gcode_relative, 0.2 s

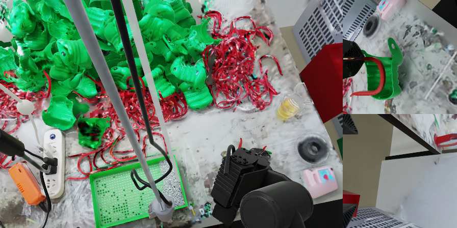R 482 -229 116, 80 13 -59, 16 -99 0, 108. L 204 259 79, 27 -58 -76, 67 69 -29, 4. Camera 99 524 773, 36 -7 -93, -19 -98 0

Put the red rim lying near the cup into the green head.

T2 G91 G1 X-1.8 Y-1.1 Z-5.4 A0.0 B0.0 C0.0 S0.0
